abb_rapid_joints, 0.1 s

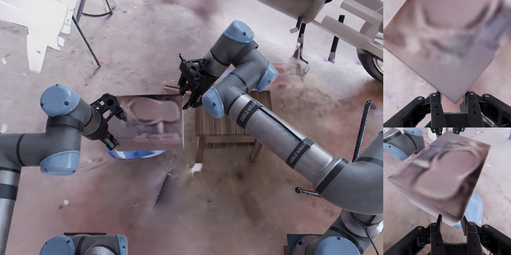R joints -47 -109 -80 -68 125 -75, 480 47 524, -26 54 -80, 86 51 7, 41. L joints -88 -65 -112 -87 84 49, 341 274 526, 9 -10 -99, -74 -67 0, 42. Camera 0 3 1381, 41 1 -91, 1 -100 -1
T_ROB_R: MoveAbsJ [-47.1,-109.4,-80.3,-67.8,124.6,-75.3], vmax, fine, tool0;
T_ROB_R: g_MoveTo 40.7;
T_ROB_L: MoveAbsJ [-88.4,-65.3,-112.4,-87.3,84.1,48.9], vmax, fine, tool0;
T_ROB_L: g_MoveTo 41.6;

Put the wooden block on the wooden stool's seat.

T_ROB_R: MoveAbsJ [-48.4,-108.3,-81.1,-68.6,125.5,-77.1], vmax, fine, tool0;
T_ROB_R: g_MoveTo 2.1;
T_ROB_L: MoveAbsJ [-91.7,-67.4,-111.0,-85.5,84.0,45.6], vmax, fine, tool0;
T_ROB_L: g_MoveTo 2.8;
